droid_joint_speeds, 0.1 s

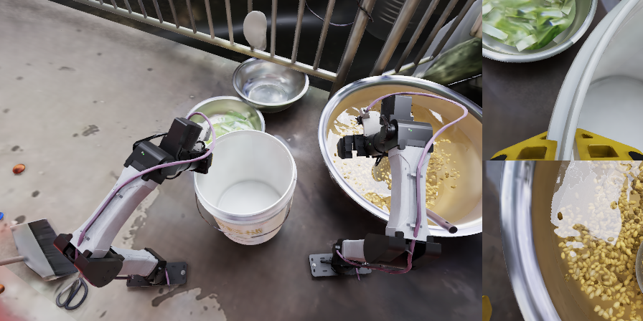R joints -12 77 97 -83 -5 -12, 276 -354 229, 45 0 -89, 2 -100 1, 94. L joints -38 79 93 -67 -4 -19, 272 113 233, 51 -31 -80, -35 -93 13, 7. Camera -146 8 896, 52 0 -85, -5 -100 -3

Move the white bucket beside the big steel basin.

[0.00, 0.00, 0.00, 0.00, 0.00, 0.00, 0.00, -0.12, 0.36, 0.26, 0.10, -0.06, -0.13, 1.00]
